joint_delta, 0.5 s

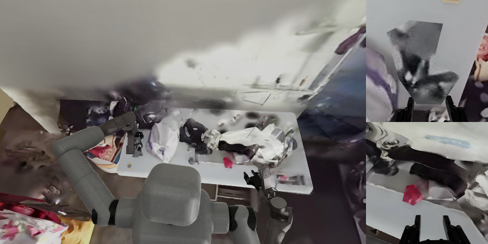R joints -60 21 49 -128 26 21 41, 273 -395 124, 79 24 -57, 30 -95 0, 38. L joints -98 44 123 -83 28 -40 -48, 485 274 67, 14 5 -99, -9 100 4, 54. Camera -103 -25 1227, 53 1 -85, 5 -100 2

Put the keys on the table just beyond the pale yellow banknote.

R500500500500500500500501 L536492505557533490545459
